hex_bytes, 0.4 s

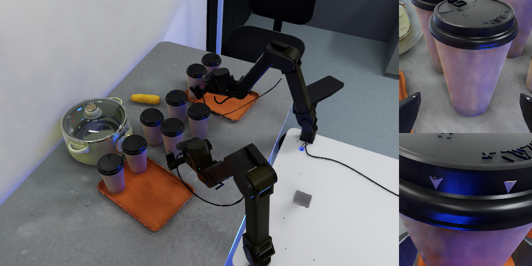R -12 1037 1309, -74 32 59, 63 3 77, 71. L -63 1009 901, -44 37 82, 88 0 48, 88. Camera 1111, 0 72 70, 100 0 0

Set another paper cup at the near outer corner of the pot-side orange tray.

8027FC7F77F87F67FCA5D7F580180780380B7FF000
